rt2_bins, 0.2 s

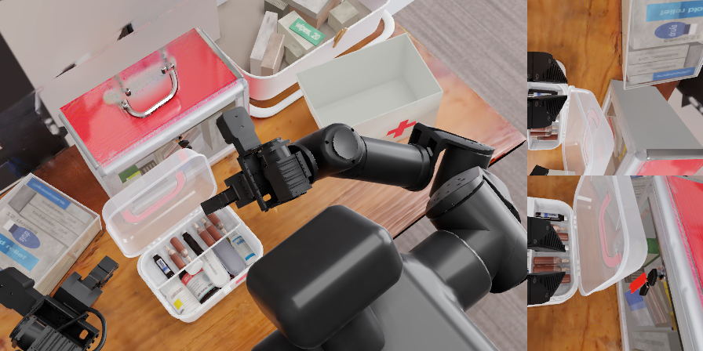R 373 -44 192, 38 35 -86, 0 -92 -38, 26. L 385 183 208, 39 -48 -79, 11 -82 55, 15. Camera -32 158 1305, 32 -25 -91, -62 -79 0

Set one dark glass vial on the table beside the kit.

0 124 142 123 115 125 128 163 125 129 126 131 128 128 200
